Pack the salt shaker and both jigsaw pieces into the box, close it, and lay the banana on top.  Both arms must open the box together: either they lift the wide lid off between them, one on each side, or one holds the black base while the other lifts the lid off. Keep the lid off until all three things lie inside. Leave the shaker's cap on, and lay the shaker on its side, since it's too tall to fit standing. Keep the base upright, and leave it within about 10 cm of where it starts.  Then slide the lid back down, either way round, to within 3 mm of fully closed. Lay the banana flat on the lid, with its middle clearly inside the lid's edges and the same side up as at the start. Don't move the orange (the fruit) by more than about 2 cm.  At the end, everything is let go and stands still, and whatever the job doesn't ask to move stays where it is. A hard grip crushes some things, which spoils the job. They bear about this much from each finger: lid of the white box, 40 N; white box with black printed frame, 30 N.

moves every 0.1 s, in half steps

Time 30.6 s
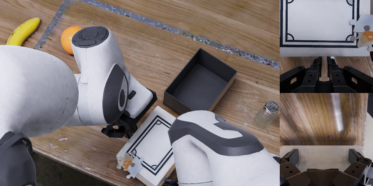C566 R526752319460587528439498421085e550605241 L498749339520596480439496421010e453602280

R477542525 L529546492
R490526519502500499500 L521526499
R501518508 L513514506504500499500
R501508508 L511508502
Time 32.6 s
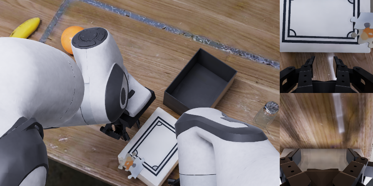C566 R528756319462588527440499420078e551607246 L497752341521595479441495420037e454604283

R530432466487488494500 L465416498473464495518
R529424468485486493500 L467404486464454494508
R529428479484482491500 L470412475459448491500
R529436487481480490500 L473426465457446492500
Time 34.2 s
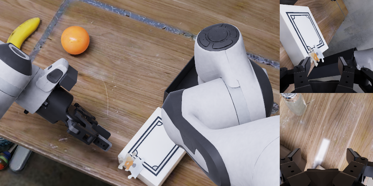C566 R553734337525596488498488401078e549607246 L485729326578547459513424437050e439602283

R554490534510486426500 L479524452444448492500
R553490534514488425500 L479526454444448492500
R551488535518488426500 L479528452444448492500
R550486538518488426500 L479530452444448492500
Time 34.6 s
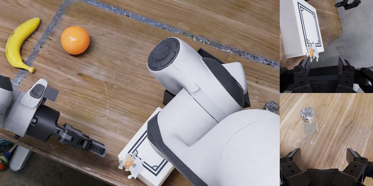C566 R560734342558582497505492400078e543611250 L482732322590533471521410462050e437604288

R551490537519488427500 L483532453445448490500
R552492539521486429500 L488536453445450490500
R553516534520490444500 L514550457457464494500
R553538530517492458500 L538566459470478498500
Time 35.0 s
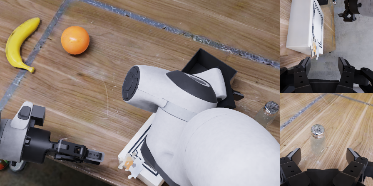C566 R566736346579561507512495401078e537616256 L482737319596523487521403486050e435608294

R537526525515496476500 L542548468475490501500
R521506522512498487500 L535530473478500499500
R507488519511500494500 L518516479485502501500
R502478516511500496500 L505508485488502502500
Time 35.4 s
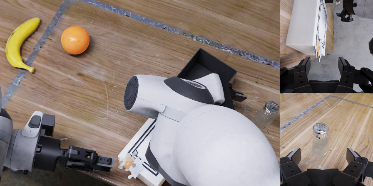C566 R569741348582556509513496401078e535621260 L487741317597520488520402493050e436611299

R501478510511500496500 L502506487490500501500
R504482505509500497500 L501506485490500501500
R504484501509500495500 L501506485490500501500
R504484501509500495500 L501508485491500503500
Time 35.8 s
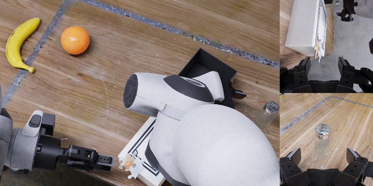C566 R568740349582557509513496401078e535621260 L487740317597520488519402493050e436611299

R504484501509500495500 L500508483491500503500
R504484501509500495500 L500508483491502503500
R504484501509500495500 L500508483491502503500
R506484500509500495500 L500508483491502503500
R506486498505502496500 L500508483489502504500
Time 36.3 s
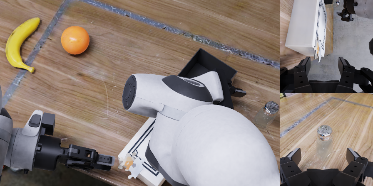C566 R568739350583555511514499401078e535621260 L487740317597520488519402493050e436611299

R504490494 L500508483489502504500
R504490494 L500508483491502503500
R504492494 L500508483492502503500
R502492495 L500508483492502503500
R502492495 L500508483492502503500
R502492495 L500506483494502502500
R502492495 L501506485494502502500
R502492495 L501506485494502502500
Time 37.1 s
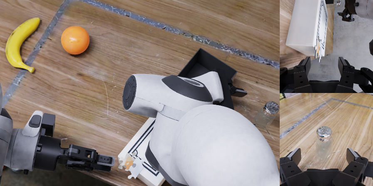C566 R569739349583555511513499401078e535621260 L487741317597520488520402495050e436611299

R502492495 L501506485494502502500
R501494496 L501506485494502502500
R501496496 L501506485494502502500
R501498496 L499506485494502502500
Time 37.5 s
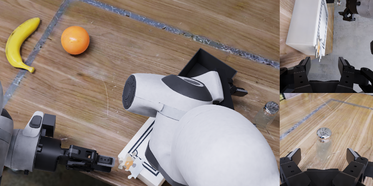C566 R569738349583554510513499401078e535620259 L487741316597520488520402496050e437612300

R501498496 L498504488
R501498496 L497502491
R501498496 L495500493
R501498496 L495500493
R501500496 L496500495
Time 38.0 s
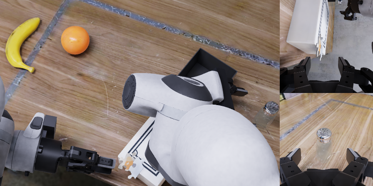C566 R569738349583554510513499401078e535620259 L487742316597520487520402497050e437612300

R501500496 L496500495
R501500496 L498498494
L498498494
L498498494
R521514494501498502500 L516506490499502503500
R543526489501498504500 L533514484498500505500
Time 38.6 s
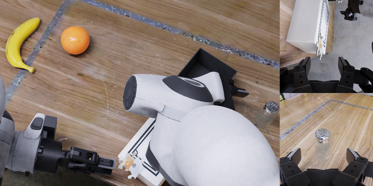C566 R569738349584554510513499401078e535620259 L487742315597520487520402498050e437612300

R558538501 L546518486
R563546516502498506500 L552522490
R557546522500498506500 L546522492
R547548524500498506500 L538522495
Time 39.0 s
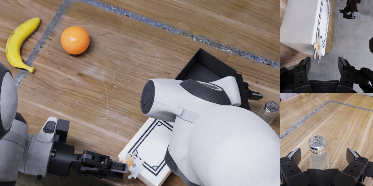C566 R579741348584554510512500401078e538620260 L495743313597520486520402499050e441612301

R536548523500498506500 L527518503503498503500
R528546524 L516514509504498501500
R514536527501498504500 L508512512
R502528529501498502500 L505512513505498502500
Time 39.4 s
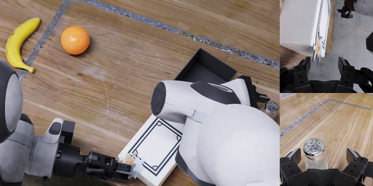C566 R583744348584554510512499401078e539622262 L497743313597520486520402500050e442613301

R498524530 L504510511507498502500
R497522529 L504510511505498502500
R496522525 L504510511505498502500
R497522522 L504510511505498502500
